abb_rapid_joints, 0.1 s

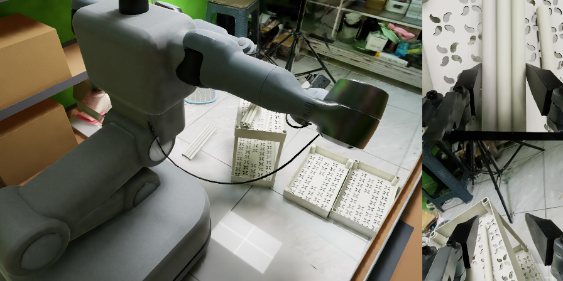R joints 2 -2 -69 116 103 8 -3, 494 -291 417, 81 41 -41, 22 -87 -45, 49. L joints -9 -83 64 -91 -136 -17 -80, 488 -122 312, 45 -4 -89, 26 -95 18, 42. Camera -498 -622 1054, 59 45 -67, 61 -79 0
T_ROB_R: MoveAbsJ [1.6,-1.8,-68.8,116.4,103.3,8.0,-2.6], vmax, fine, tool0;
T_ROB_R: g_MoveTo 49.3;
T_ROB_L: MoveAbsJ [-9.2,-82.7,63.9,-90.9,-136.4,-17.0,-80.1], vmax, fine, tool0;
T_ROB_L: g_MoveTo 42.4;

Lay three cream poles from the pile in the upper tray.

T_ROB_R: g_MoveTo 50.1;
T_ROB_L: MoveAbsJ [-9.2,-82.9,65.0,-90.1,-136.3,-17.3,-79.2], vmax, fine, tool0;
T_ROB_L: g_MoveTo 0.0;
